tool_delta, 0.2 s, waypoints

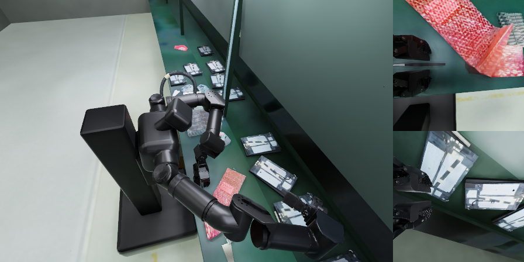R 540 865 297, 44 74 50, 49 -67 56, 19. L 27 1004 455, 5 96 -29, -98 0 -20, 21. Camera 1019, 0 75 66, 100 1 0

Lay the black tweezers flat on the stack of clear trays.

R500500500500500500501 L501499501500500500479
